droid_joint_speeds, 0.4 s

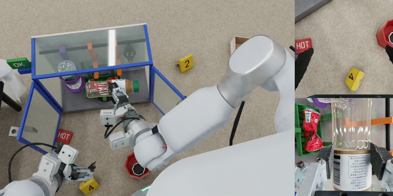R joints 10 81 -100 94 64 -41 70, 498 88 253, 88 24 -41, 45 -12 88, 45. L joints -32 -18 121 -118 -67 1 -15, 316 227 201, 43 -38 -82, -67 -74 0, 100. Camera 103 66 1172, 34 -9 -94, -25 -97 0

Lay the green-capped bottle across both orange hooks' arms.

[0.07, 0.10, -0.11, -0.12, -0.06, -0.02, -0.03, 1.00, 0.00, 0.00, 0.00, 0.00, 0.00, 0.00, 0.00, 0.00]
